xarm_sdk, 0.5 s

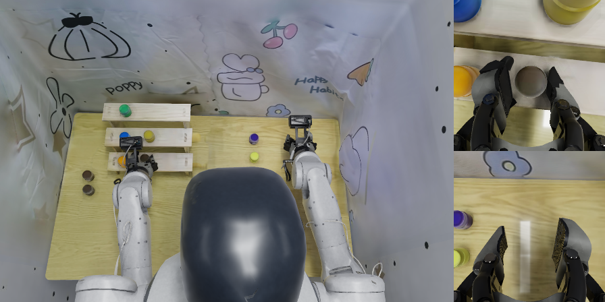R 524 -236 110, 76 -1 -64, 0 -100 1, 55. L 464 282 77, 71 6 -71, 8 -100 0, 35. Camera 28 10 1288, 36 -1 -93, -1 -100 0
right.set_servo_cartesian([523.8, -236.2, 110.3, 179.5, -49.9, 0.2])
right.set_gripper_position(384)
left.set_servo_cartesian([464.4, 282.1, 76.6, 179.8, -45.1, 4.9])
left.set_gripper_position(245)

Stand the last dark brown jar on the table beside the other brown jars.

right.set_servo_cartesian([523.7, -236.1, 110.2, 179.6, -49.8, 0.2])
left.set_servo_cartesian([434.1, 281.0, 110.6, 179.8, -44.6, 4.9])
left.set_gripper_position(153)
